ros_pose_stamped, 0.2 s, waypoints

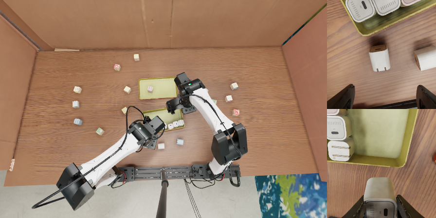R 321 -123 112, 2 -1 -100, 97 25 1, 29. L 155 76 103, 1 0 -100, -29 -96 0, 58. Camera 65 1 932, 29 -1 -96, -4 -100 0
right_pose: {position: {x: 0.3214, y: -0.1232, z: 0.1116}, orientation: {x: 0.613, y: 0.790, z: 0.002, w: 0.009}}
right_gripper: {position: 0.0294}
left_pose: {position: {x: 0.1554, y: 0.0765, z: 0.1029}, orientation: {x: -0.989, y: 0.149, z: -0.003, w: 0.001}}
left_gripper: {position: 0.0582}

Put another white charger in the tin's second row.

right_pose: {position: {x: 0.3080, y: -0.0957, z: 0.1149}, orientation: {x: 0.637, y: 0.771, z: 0.004, w: 0.005}}
right_gripper: {position: 0.0188}
left_pose: {position: {x: 0.1589, y: 0.0865, z: 0.0896}, orientation: {x: -0.998, y: 0.058, z: 0.009, w: 0.005}}
left_gripper: {position: 0.0595}
